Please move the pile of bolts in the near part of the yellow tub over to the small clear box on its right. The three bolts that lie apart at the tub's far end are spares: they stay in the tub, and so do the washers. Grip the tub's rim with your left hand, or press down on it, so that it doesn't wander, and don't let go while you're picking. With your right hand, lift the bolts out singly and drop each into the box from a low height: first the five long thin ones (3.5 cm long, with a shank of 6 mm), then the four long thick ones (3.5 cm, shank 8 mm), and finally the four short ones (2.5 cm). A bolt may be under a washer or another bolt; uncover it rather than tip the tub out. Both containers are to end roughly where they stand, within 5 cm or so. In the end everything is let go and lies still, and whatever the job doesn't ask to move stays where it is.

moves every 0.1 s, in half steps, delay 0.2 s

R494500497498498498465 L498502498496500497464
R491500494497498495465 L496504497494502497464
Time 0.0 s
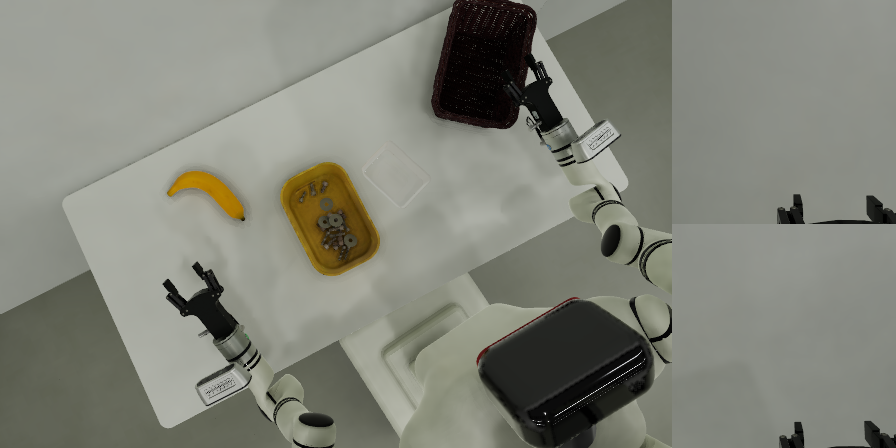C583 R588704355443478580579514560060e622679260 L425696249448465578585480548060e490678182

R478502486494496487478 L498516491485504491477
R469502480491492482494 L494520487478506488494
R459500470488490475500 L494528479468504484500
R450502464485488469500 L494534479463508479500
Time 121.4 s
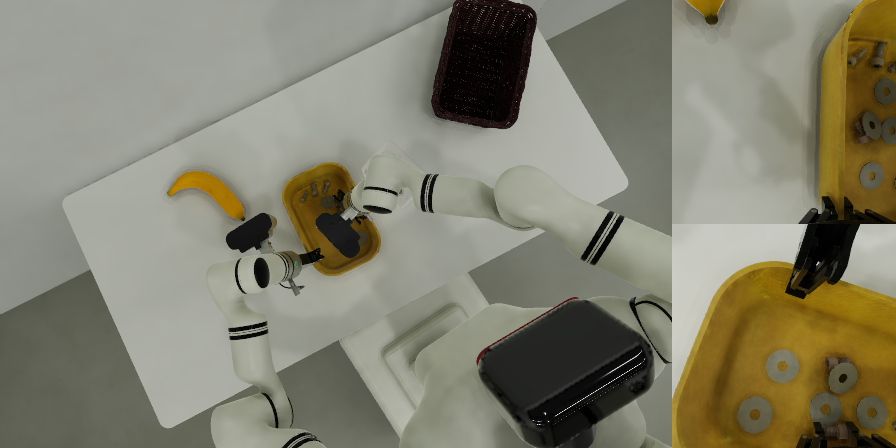C583 R501750287483599503431486571024e562645275 L484743257528596509585471545009e469663197

hold
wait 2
R502486500
R504472499
R512442502
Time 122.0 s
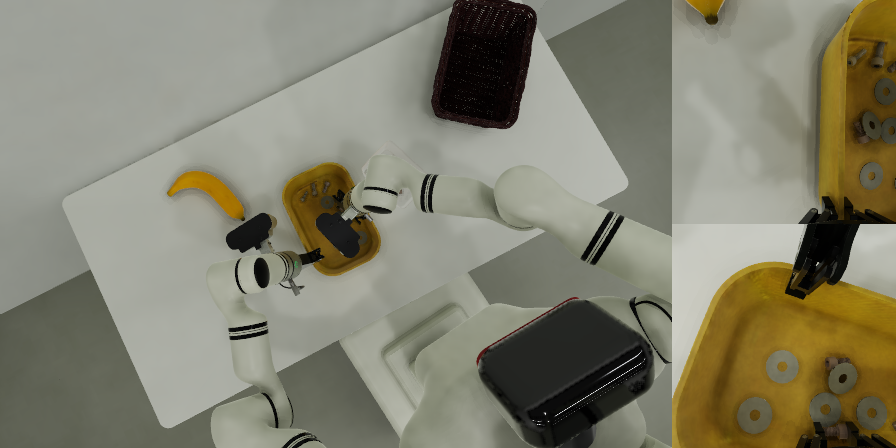C583 R501748287483599502431486571024e563642279 L484743257528596509585471545009e469663197

R518418503
R534414527495522503490
R549422544489544506490
R567456565486554508490
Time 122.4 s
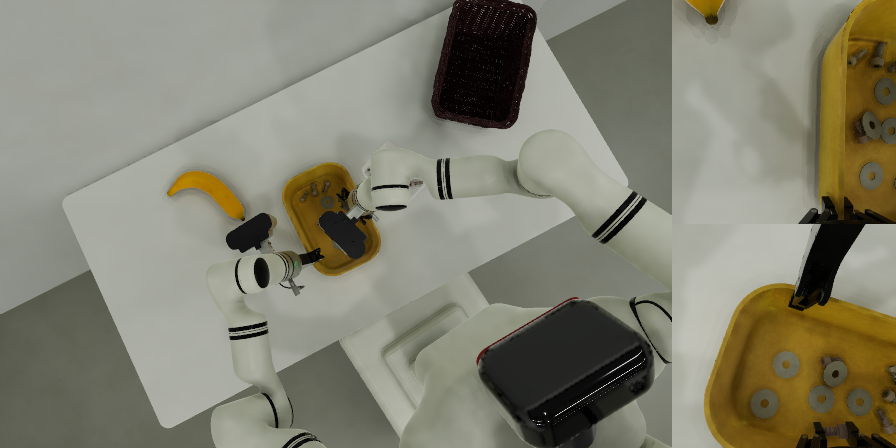C583 R507732288482598501440488579024e573636291 L484743257528596509585471545009e469663197

R574486573484558509490
R578510575484558509490
R572522572484558509490
R550550548489542506490
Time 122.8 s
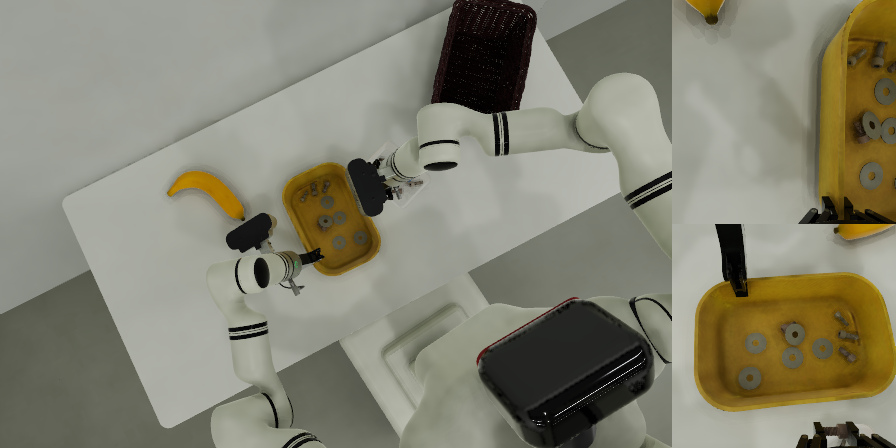C583 R521730303475597499479496598024e588634301 L484743257528596509585471545009e469663197

R528572526493526503490
R509560504496512501490
R502538500
R496516499500500500514
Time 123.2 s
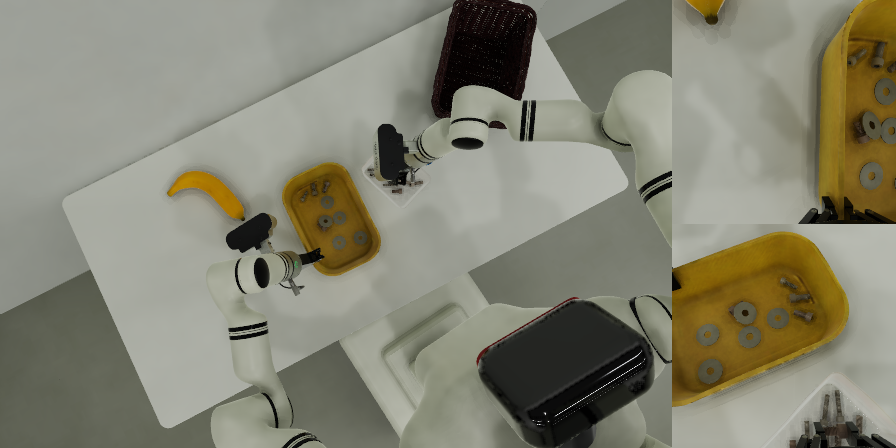C583 R527741308473596499496500600024e596639302 L484743257528596509585471545009e469663197

R500506500500500500509e503512496
R500502500500500500505e505510497
hold
hold
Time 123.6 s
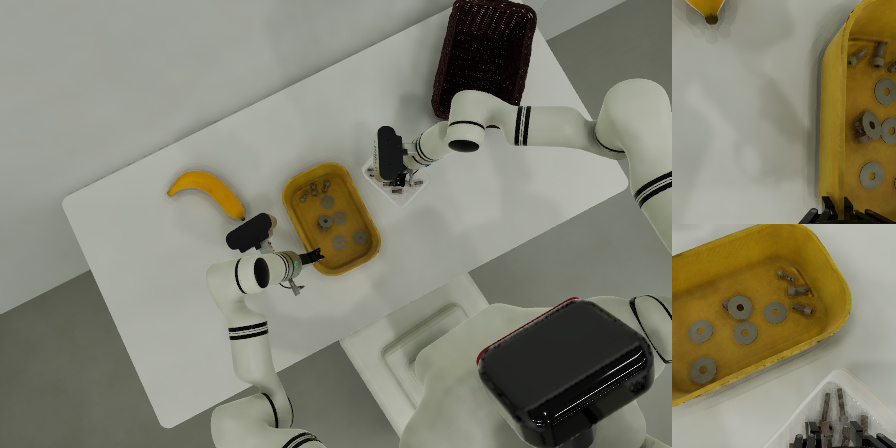C583 R526743308473596499496500600032e596642301 L484743257528596509585471545009e469663197

hold
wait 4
R498470498500500500490
R497442495500500500490
R471432470501518504493
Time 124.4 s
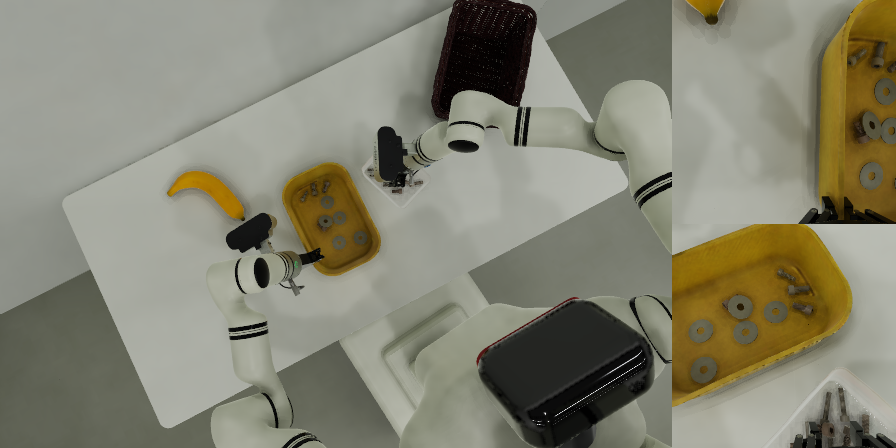C583 R527741307473596499497501600029e596640301 L484743257528596509585471545009e469663197

R452440440501536506500
R438466415502532509500
R435490411502532509500
R433500400501534506500e425540457
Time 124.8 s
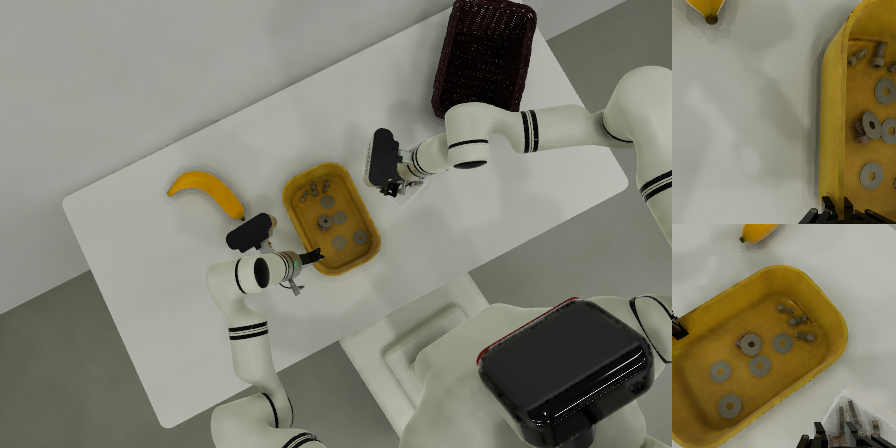C583 R518730297469595506521501598022e591637301 L484743257528596509585471545009e469663197

R431498402503536507500e417544442
R428514407501536508500
R426530417501534506500
R443554455501522504500
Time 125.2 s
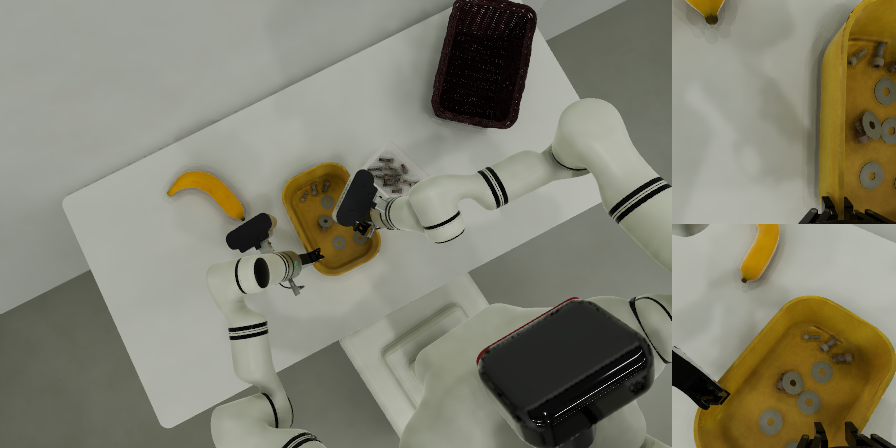C583 R504731278467593515549503587022e577643291 L484743257528596509585471545009e469663197

R458570484502506502500
R480558509
R487536502
R494516501
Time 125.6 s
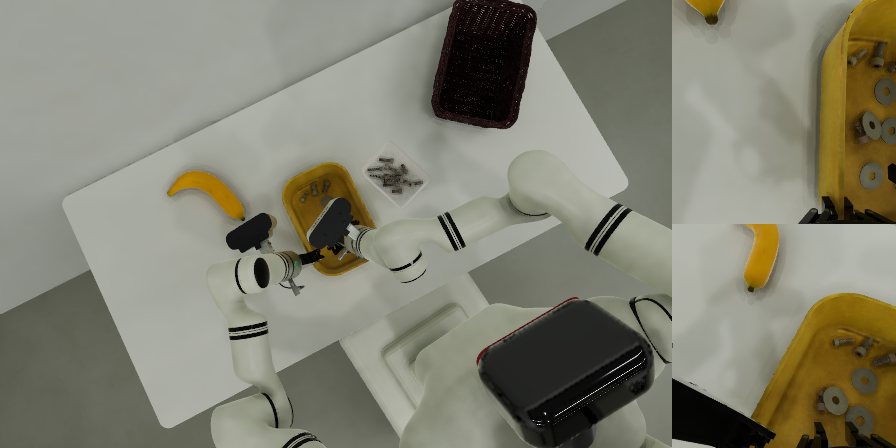C583 R494743274467593519558503582022e567650279 L484743257528596509585471545009e469663197

R500504500e494492501
Re495490503
hold
hold
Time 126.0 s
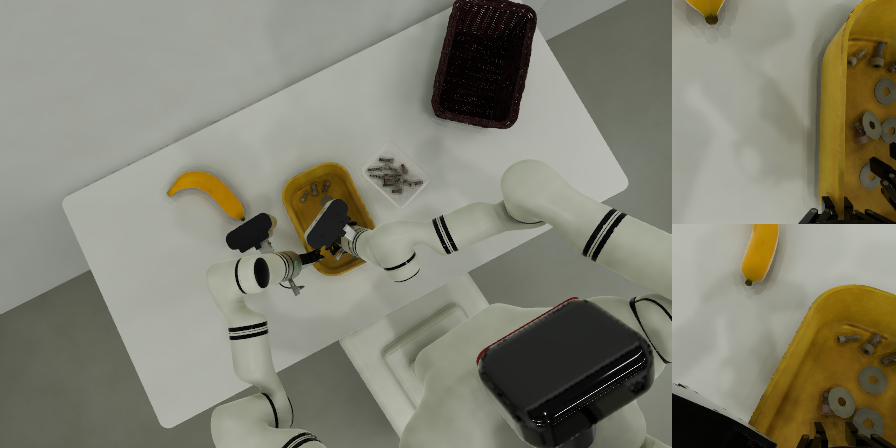C583 R494745274468593519558503581022e566650277 L484743257528596509585471545009e469663197

hold
R498506500
R496512499
R496514497
R497514495
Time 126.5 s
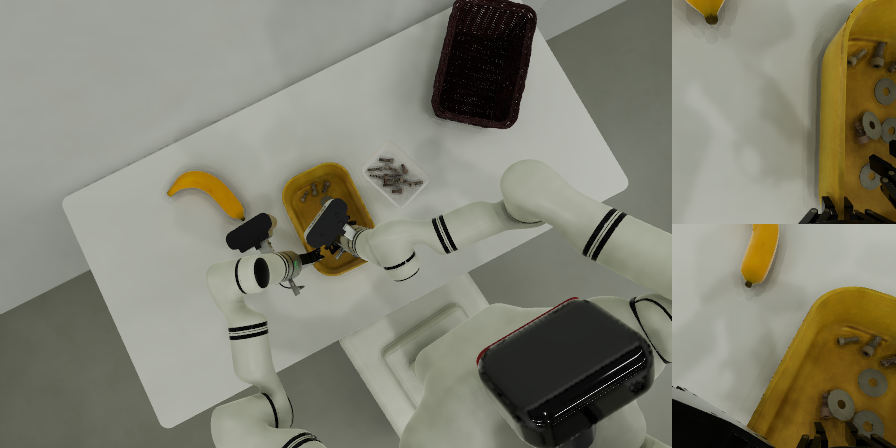C583 R494746274467592519558503581022e566650277 L484743257528596509585471545009e469663197

R496514499e487492492
R494512501e485488493
R491506506
R489506506
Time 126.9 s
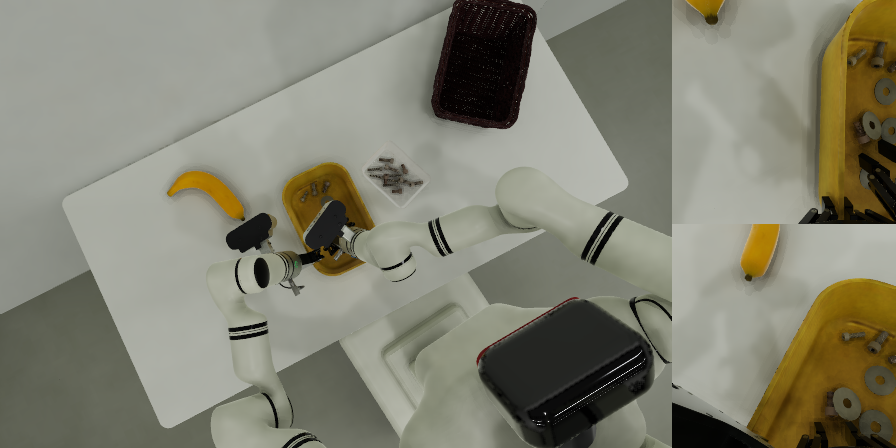C583 R493748274467593519558503581022e564650275 L484743257528596509585471545009e469663197

R493504503
R491502502
R491502504
R491502504
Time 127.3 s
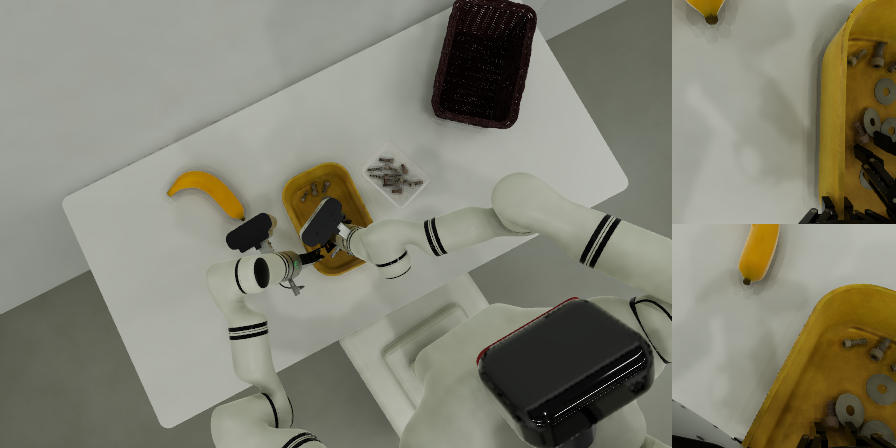C583 R491749275467593520558503582022e563649273 L484743257528596509585471545009e469663197

R493502503e487488494
R494504499498502500485e487486494
R495502503500500500485
R498502500500500500492
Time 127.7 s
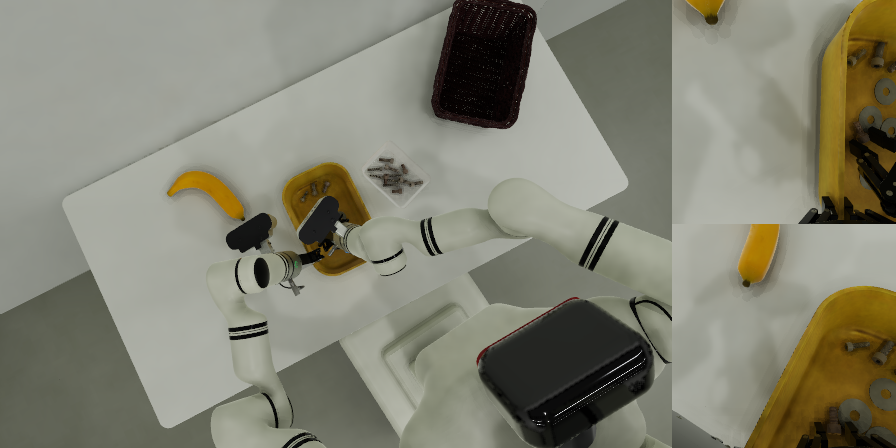C583 R490750276468593519558504581016e562648272 L484743257528596509585471545009e469663197

hold
hold
R500500500
hold
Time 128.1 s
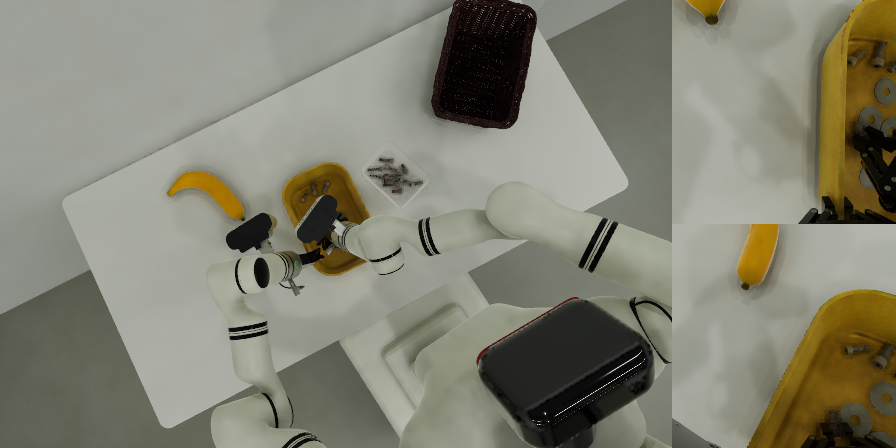C583 R489750276468593519558504581012e561648272 L484743257528596509585471545009e469663197

hold
hold
R502496498
R502492498
R504486501
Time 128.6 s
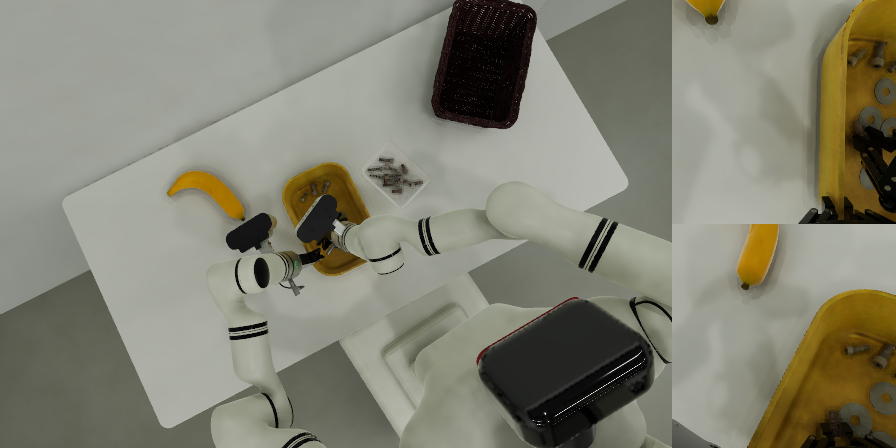C583 R490750276468593519558504581012e561647272 L484743257528596509585471545009e469663197

R506482501
R508474499
R511470498
R511464498
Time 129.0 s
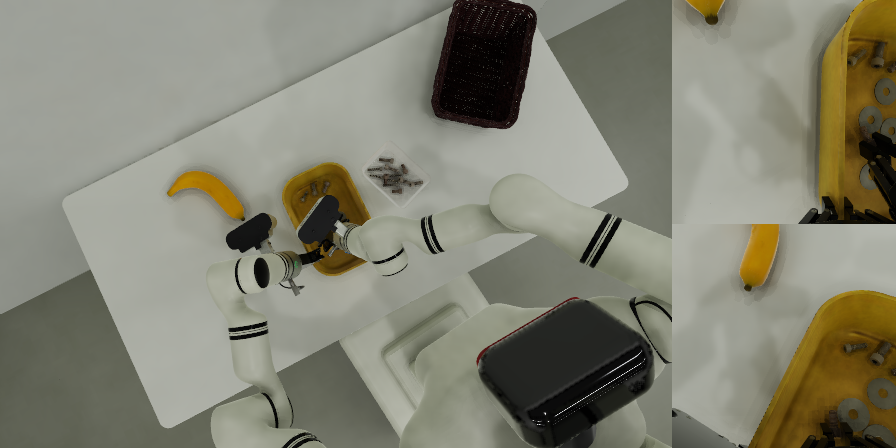C583 R491745275468593518559504581012e562645276 L484743257528596509585471545009e469663197

R513462496
R518452493
R523442488
R518454491
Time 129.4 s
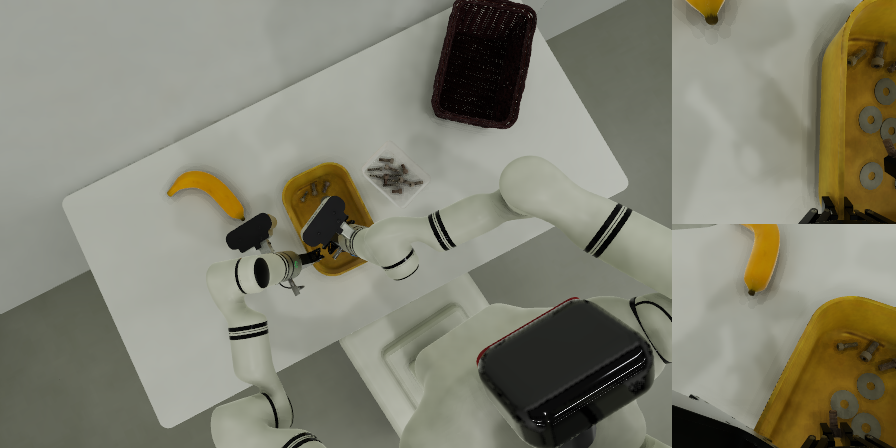C583 R495737273468593519559504581012e563640281 L484743257528596509585471545009e469663197

R511472496
R504488499
R500494500
hold
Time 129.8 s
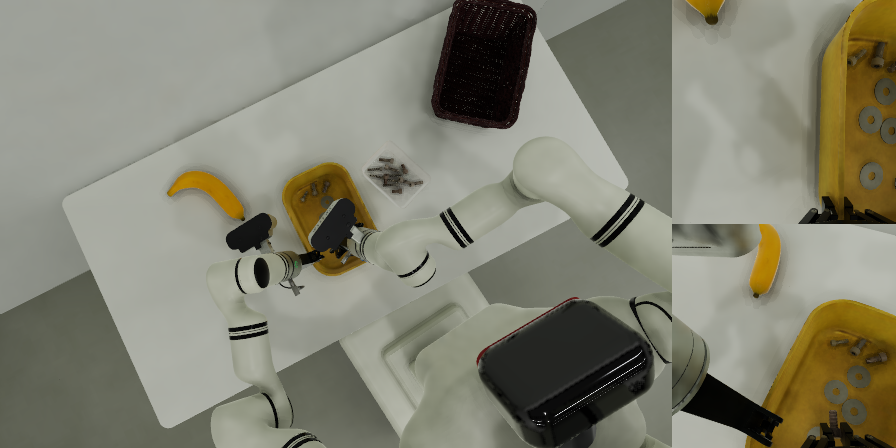C583 R497732271468593519558504581012e564636284 L484743257528596509585471545009e469663197

hold
R497498504
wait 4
R506498511500496500490
R514498523500494498490
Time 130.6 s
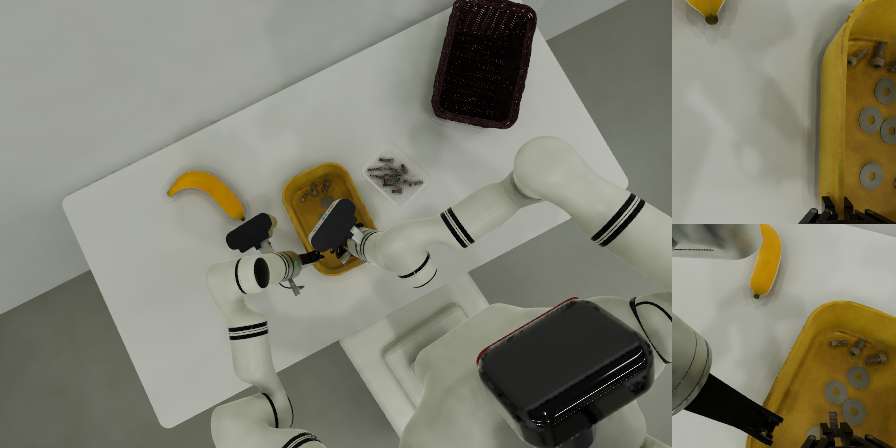C583 R497731272467593519557504582012e565636285 L484743257528596509585471545009e469663197

R534500547501490496490
R547498564499482496490
R560496582499480494490
R563496589499480492490
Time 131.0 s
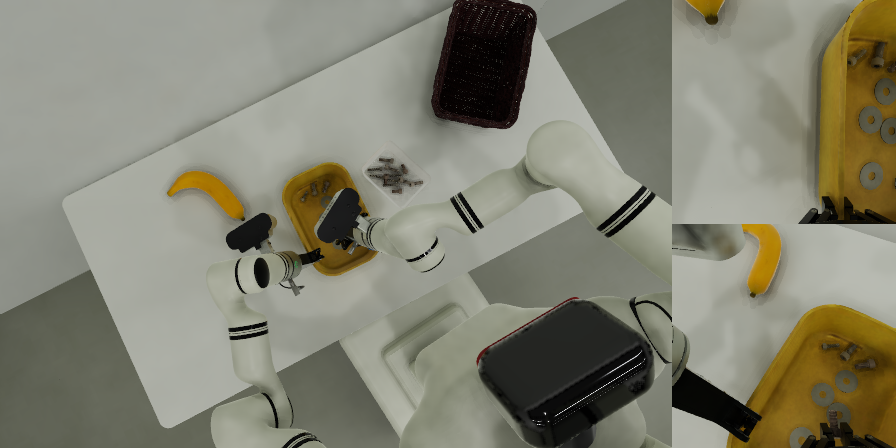C583 R502731280467593516549502587012e571634291 L484743257528596509585471545009e469663197

R564496591498480491490e579494545
R564496591497482493490e581500537
R565510587497484493490
R560522582497482493490
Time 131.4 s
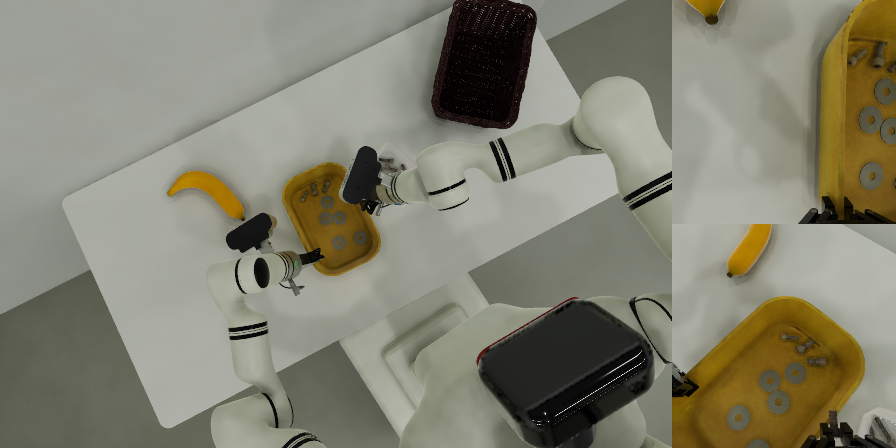C583 R515729298470595510532500595012e585632300 L484743257528596509585471545009e469663197

R539548552497490495490
R520570526498498498490
R509562498
R505540495
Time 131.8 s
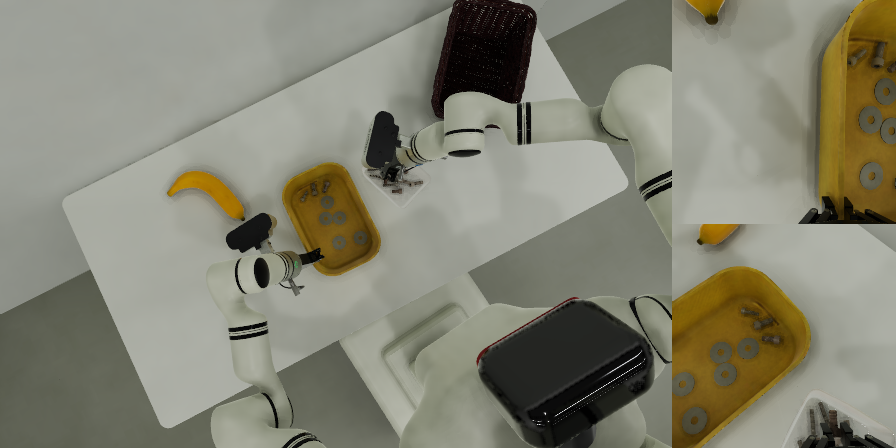C583 R522738311472596507521499598012e593634302 L484743257528596509585471545009e469663197

R501518496498500500514
R503508496498500500509
R503504496500500500506
R501502496
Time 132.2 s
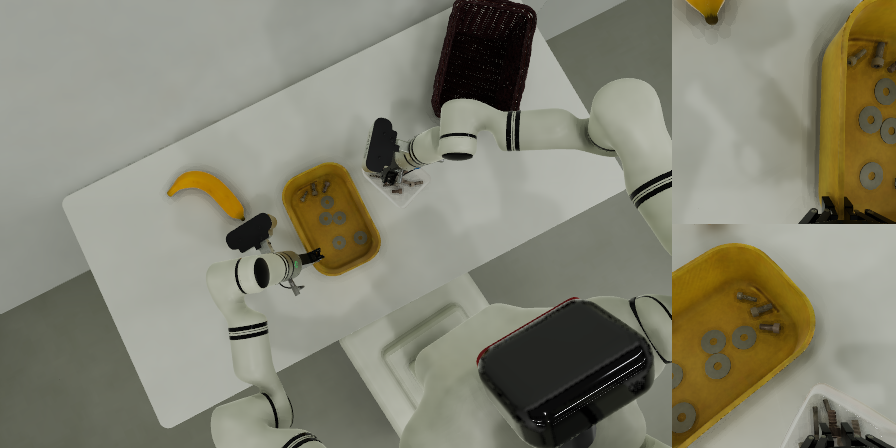C583 R523742310473596507522499598020e592639301 L484743257528596509585471545009e469663197

R502502498
hold
hold
hold
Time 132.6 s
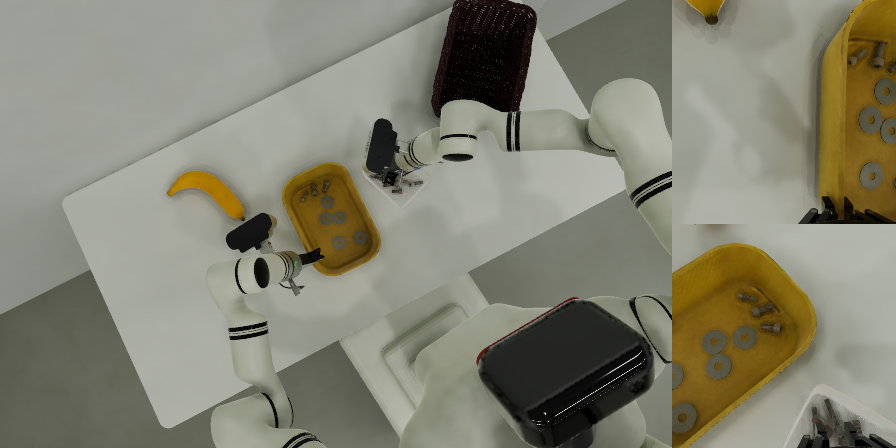C583 R523742310473596507521499598020e592638301 L484743257528596509585471545009e469663197

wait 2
R502490498 L500500500500500500516
R500476498 L500500500500500500516
R498448500 L500500500500500500511
R496426499
R513416498 L496486499
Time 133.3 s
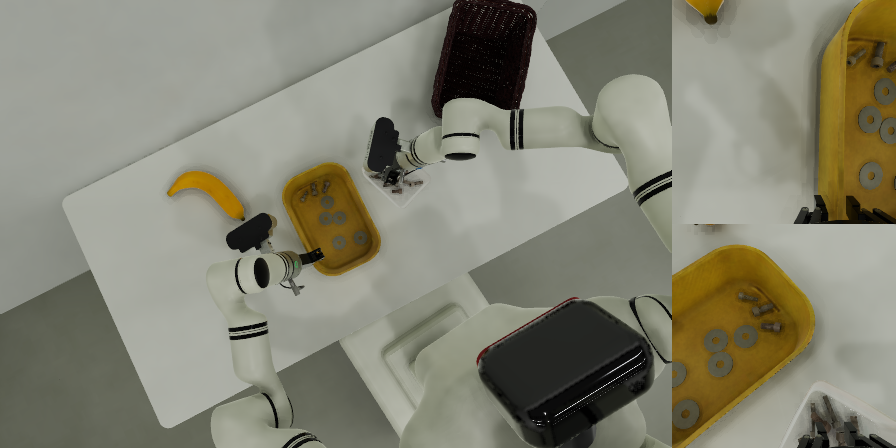C583 R524736310473596506522500598020e595633303 L484743257528596509585471545024e469663197

R532416494 L490472498
R563448487 L475440493
R583480479 L466416488
R589502480e585500504 L454414483
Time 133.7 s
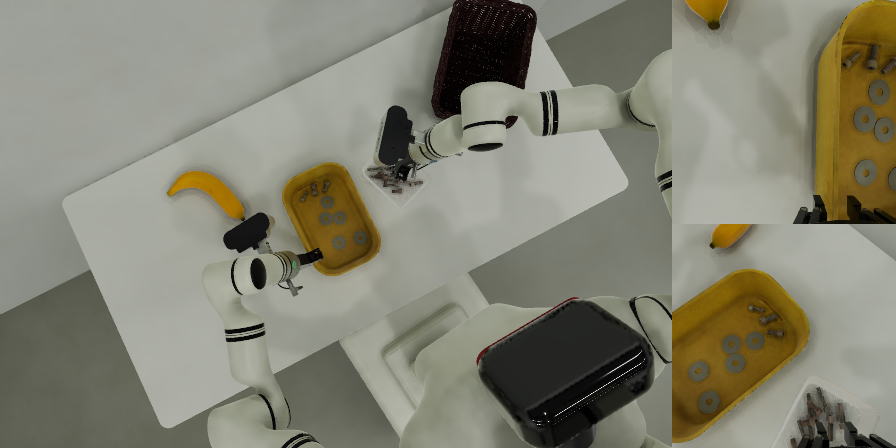C583 R532722307472596507522499598020e604626306 L482734256529595509584470545024e466660196

R579504482e578506498 L451422479
R553504488 L461446482
R532502492 L472468489
R513500496 L487486494
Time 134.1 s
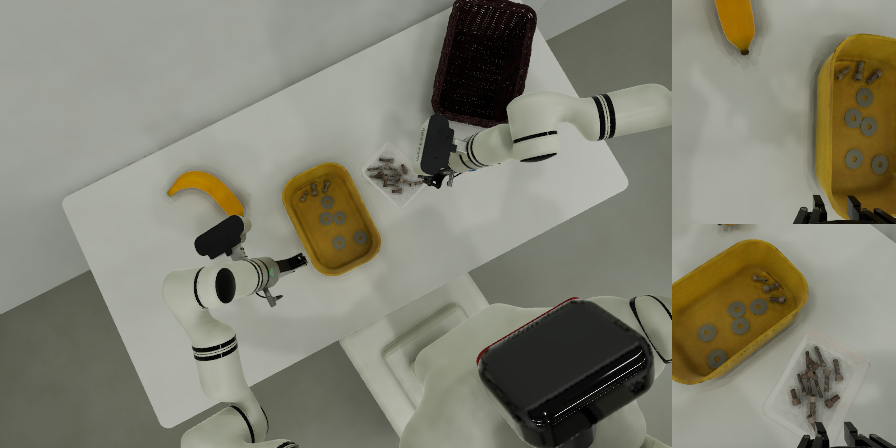C583 R546723304473596507521499598020e615624306 L475721253528595509584471545024e461655195

R506500499 L494496499
hold
hold
hold
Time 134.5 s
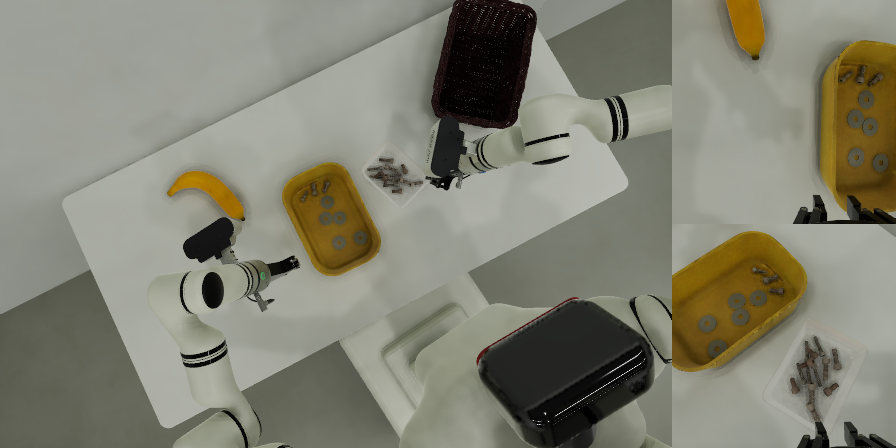C583 R547723304473596507522499598020e618624306 L473719252528595509584471545024e459653194

hold
hold
hold
hold
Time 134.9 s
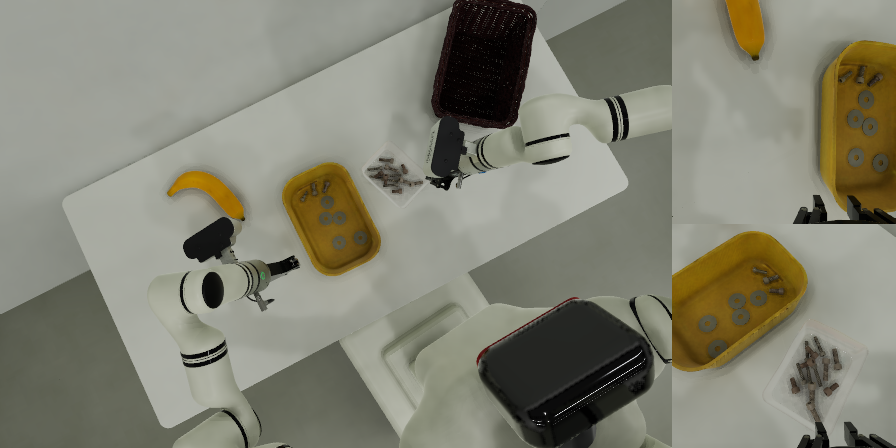C583 R547723304473596507521499598020e618624306 L473719252528595509585471545024e459653194

hold
hold
hold
hold
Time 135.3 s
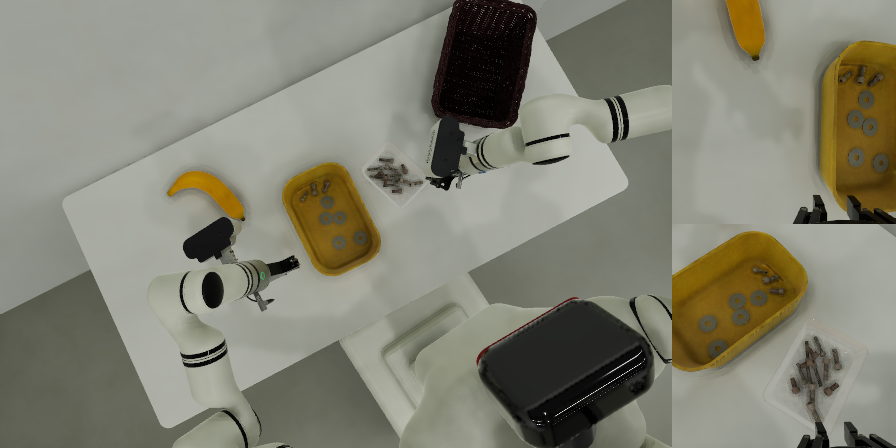C583 R547723304473596507521499598020e618624306 L473719252528595509585471545024e459653194

hold
hold
hold
hold
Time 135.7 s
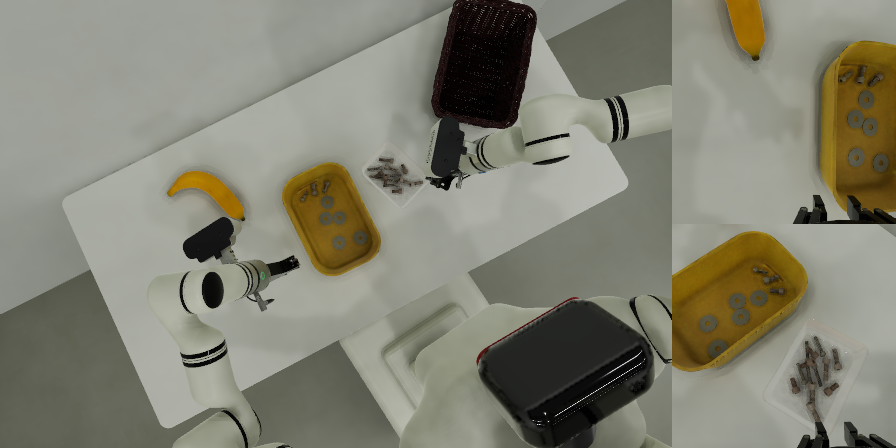C583 R547723304473596507521499598020e618624306 L473719252528595509585471545024e459653194

done
